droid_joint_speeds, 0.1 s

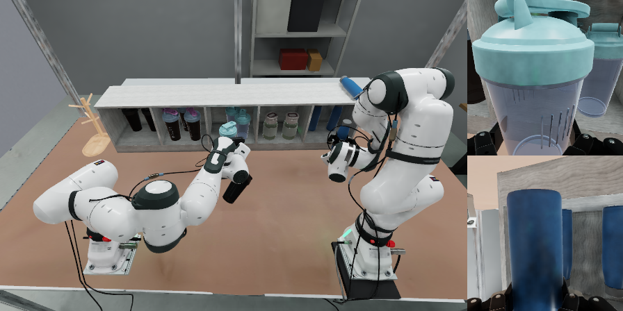R joints 13 16 -3 -158 -148 97 -2, 536 -572 173, 94 -35 -4, 35 94 0, 52. L joints 56 -81 -110 -116 13 160 -109, 500 57 137, 94 19 -28, 19 -98 -2, 75. Camera -441 -3 967, 71 2 -70, 2 -100 -1

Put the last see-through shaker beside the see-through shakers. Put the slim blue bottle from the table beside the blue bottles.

[0.00, 0.00, 0.00, 0.00, -0.01, -0.02, 0.01, 0.87, -0.01, -0.02, 0.01, -0.03, 0.03, 0.04, -0.07, 0.61]
